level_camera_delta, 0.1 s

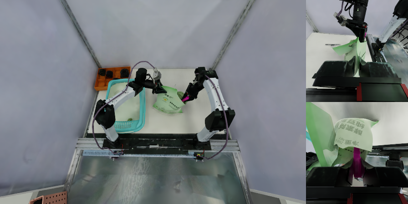R 196 733 427, -40 91 6, 79 38 -48, 20. L 65 690 473, 98 13 -13, -11 -16 -98, 10. Camera 970, -3 87 49, 100 3 0

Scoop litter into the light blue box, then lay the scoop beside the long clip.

R501501496497500499480 L504502505504498501490
